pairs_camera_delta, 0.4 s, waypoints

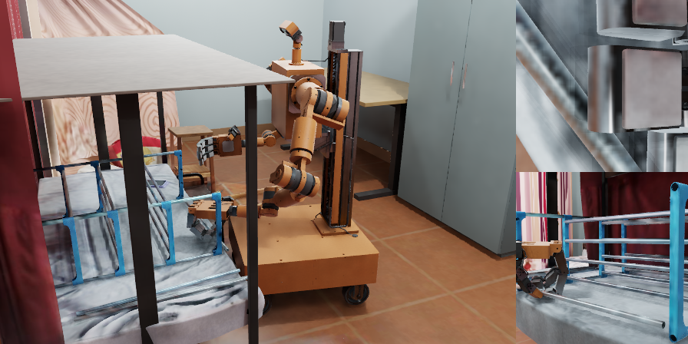R -180 -140 2566, 23 22 -95, 56 -83 -6, 114, tips -130 -31 146, -225 -161 109, -204 -194 105, -174 -219 94. L -202 257 2071, 14 91 38, -81 33 -49, 0, tips -139 69 118, -121 91 111, -67 84 91, -45 108 83. Base. Camera 964, 0 -94 -34

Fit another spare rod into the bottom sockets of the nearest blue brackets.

R: position x=+0 y=+0 z=+0 grip=-1 thumb thumb_x=-1 thumb_y=-1 thumb_z=+0 index index_x=+1 index_y=+0 index_z=+0 middle middle_x=+0 middle_y=+0 middle_z=+0 ring ring_x=+0 ring_y=+0 ring_z=+0 | L: position x=-2 y=-1 z=+1 rotation rx=-0.4 ry=+0.1 rz=+0.1 thumb thumb_x=-1 thumb_y=+0 thumb_z=+0 index index_x=-1 index_y=+1 index_z=+0 middle middle_x=+0 middle_y=+0 middle_z=-1 ring ring_x=+0 ring_y=+0 ring_z=+0 | base forward=+0 left=+0 turn_left=+0.0
